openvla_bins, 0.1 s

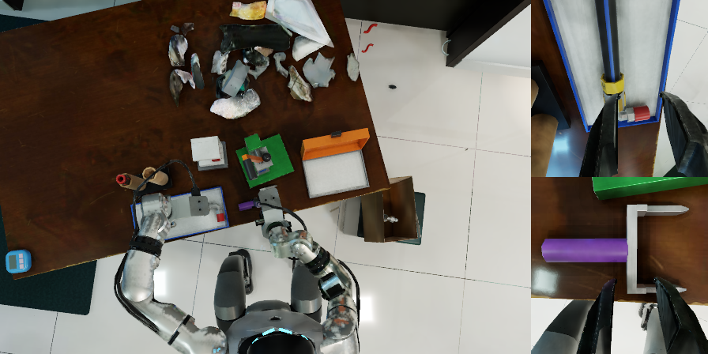R 8 94 1154, -18 -40 90, 97 -23 9, 28. L -250 110 1096, -1 25 97, 19 95 -24, 30. Camera 1189, 0 -10 -99

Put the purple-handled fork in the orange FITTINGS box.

128 128 129 128 128 128 91 128 128 128 128 128 128 101
